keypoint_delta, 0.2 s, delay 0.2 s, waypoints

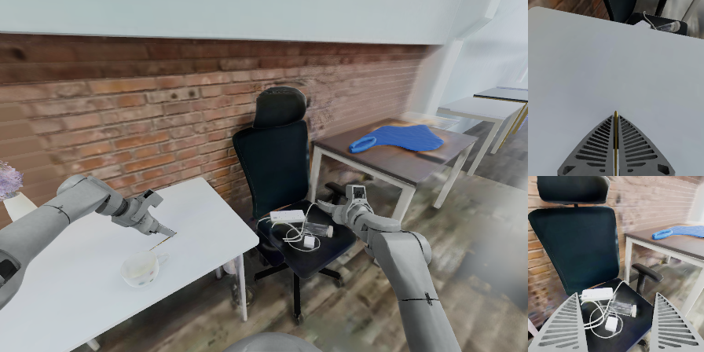R 274 507 651, 2 42 91, 100 0 -2, 119. L -370 620 608, 29 86 41, 81 0 -59, 5. Base. Camera 637, 0 51 86, 100 0 0

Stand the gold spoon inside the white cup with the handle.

R500501500495498500504500501 L499486498497500501504501496 B500500499
